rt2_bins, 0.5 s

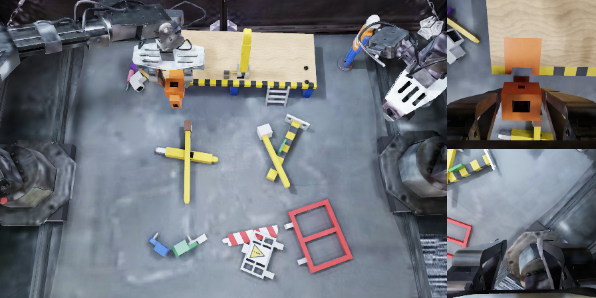R 87 -325 212, 0 0 -100, 63 -78 0, 39. L 221 124 85, 0 0 -100, -4 -100 0, 43. Camera -177 20 787, 31 -1 -95, -3 -100 0

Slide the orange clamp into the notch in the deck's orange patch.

0 128 128 128 128 128 128 94 138 127 128 126 129 129 255
